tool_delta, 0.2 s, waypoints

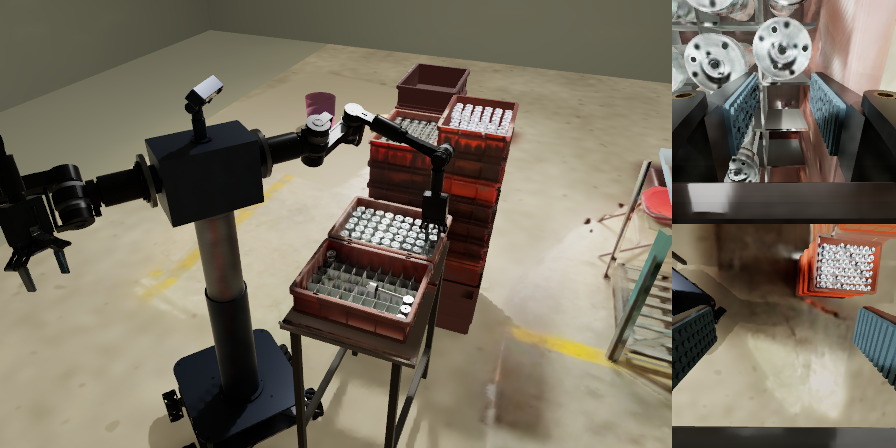R -686 801 923, 17 95 -27, -36 -19 -91, 84. L 382 1181 1619, 4 100 -2, 92 -4 -38, 36. Base. Head 45 42. Camera 1279, 0 56 83, 100 0 0

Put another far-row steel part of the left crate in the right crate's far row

R500500500 L514500502500500500501 E500500
